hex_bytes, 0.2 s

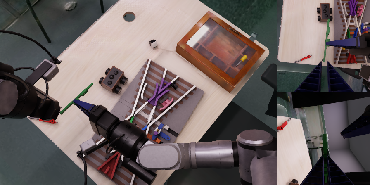R -188 849 268, -85 12 52, -3 -98 19, 9. L -230 797 243, 29 93 23, 83 -12 -55, 14. Camera 1024, 0 94 34, 100 0 0

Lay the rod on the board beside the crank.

800800800800800800FFF7C287D74E76C7F3851DDC
